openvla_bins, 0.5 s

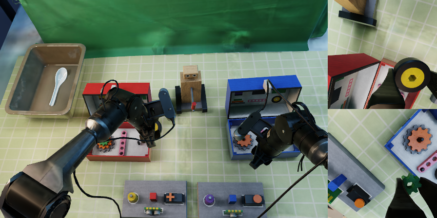R 271 126 783, 0 42 91, 70 -65 30, 33. L -34 56 815, 24 32 92, 27 89 -38, 54. Camera 851, -8 -49 -87

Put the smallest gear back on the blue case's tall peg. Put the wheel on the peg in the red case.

117 97 167 127 125 125 0 102 141 149 119 138 169 31
